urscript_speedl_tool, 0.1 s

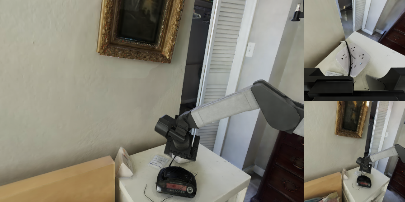R 146 475 651, 22 69 69, 95 2 -32, 73. Camera 506, 2 33 94, 100 -6 0

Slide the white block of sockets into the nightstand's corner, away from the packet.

speedl(in_tool([0.051, 0.006, 0.059, 0.00, 0.00, 0.00]), a=5)
rq_move(2)
